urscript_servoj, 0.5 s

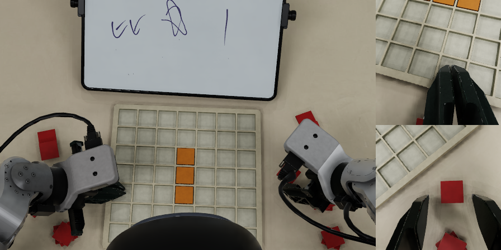R joints -20 -64 17 -18 38 57 31, 270 -173 18, 36 42 -83, 74 -67 -1, 47. L joints -29 45 -29 -5 -11 28 -58, 259 79 14, 13 -70 -70, -98 -18 0, 3. Camera -4 7 864, 39 -3 -92, -4 -100 2
servoj([-0.3457, -1.1215, 0.3053, -0.3137, 0.6640, 0.9880, 0.5446]) # right
rq_move(110) # right
servoj([-0.5049, 0.7929, -0.5077, -0.0926, -0.1978, 0.4825, -1.0097]) # left
rq_move(247) # left

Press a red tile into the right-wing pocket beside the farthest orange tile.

servoj([-0.3534, -1.1097, 0.3131, -0.3053, 0.6535, 0.9766, 0.5437]) # right
rq_move(132) # right
servoj([-0.4995, 0.7935, -0.5119, -0.0958, -0.1981, 0.4960, -1.0085]) # left
rq_move(248) # left
